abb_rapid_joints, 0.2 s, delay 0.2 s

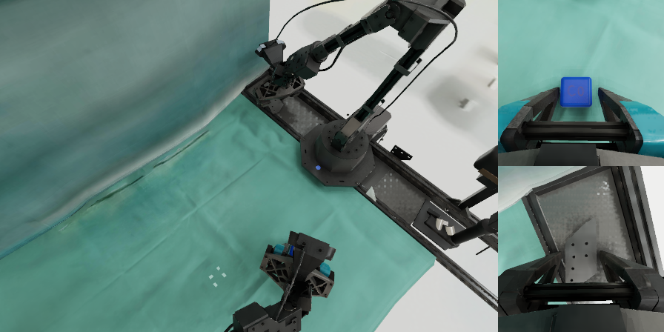R joints -87 -7 61 -29 18 48, 273 -482 13, 36 -12 -93, -33 -95 0, 56. L joints -19 53 -31 46 43 -70, -112 -188 17, 30 -63 -71, -91 -42 -1, 56. Camera -119 -17 689, 34 -31 -89, -68 -74 0
T_ROB_R: MoveAbsJ [-87.5,-6.9,60.6,-28.7,17.6,48.1], vmax, fine, tool0;
T_ROB_R: g_MoveTo 56.4;
T_ROB_L: MoveAbsJ [-19.4,52.5,-31.1,45.6,43.0,-70.3], vmax, fine, tool0;
T_ROB_L: g_MoveTo 56.4;

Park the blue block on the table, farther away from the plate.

T_ROB_R: MoveAbsJ [-87.3,-6.5,60.7,-29.5,17.9,49.5], vmax, fine, tool0;
T_ROB_R: g_MoveTo 35.2;
T_ROB_L: MoveAbsJ [-19.5,52.5,-31.3,45.5,43.1,-70.2], vmax, fine, tool0;
T_ROB_L: g_MoveTo 28.0;
